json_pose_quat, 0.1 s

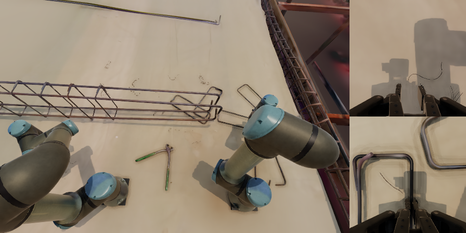R 413 -444 13, 0 0 -100, -97 26 0, 6. L 192 691 61, 0 0 -100, -83 -56 0, 30. Camera -108 21 1030, 50 1 -86, 4 -100 1
{"right": {"position": [0.413, -0.444, 0.013], "rotation": [0.000, 0.610, -0.793, 0.000], "gripper": 0.006}, "left": {"position": [0.192, 0.691, 0.061], "rotation": [0.001, 0.884, -0.467, -0.001], "gripper": 0.030}}

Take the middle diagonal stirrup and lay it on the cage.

{"right": {"position": [0.414, -0.444, 0.030], "rotation": [0.000, 0.610, -0.793, 0.001], "gripper": 0.000}, "left": {"position": [0.192, 0.692, 0.061]}}
